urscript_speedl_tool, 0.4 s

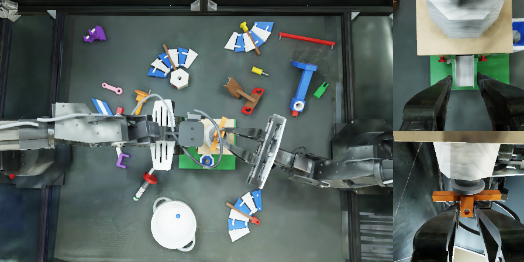R 47 489 36, -93 0 36, -36 0 -93, 14. L -37 603 41, 51 86 0, -1 1 -100, 28. Camera 694, -2 100 9, 100 2 0

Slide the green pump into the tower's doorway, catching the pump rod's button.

speedl(in_tool([0.000, 0.000, 0.000, 0.00, 0.00, 0.00]), a=5) # right
rq_move(255) # right
speedl(in_tool([0.006, -0.001, 0.004, 0.00, 0.00, 0.00]), a=5) # left
rq_move(255) # left
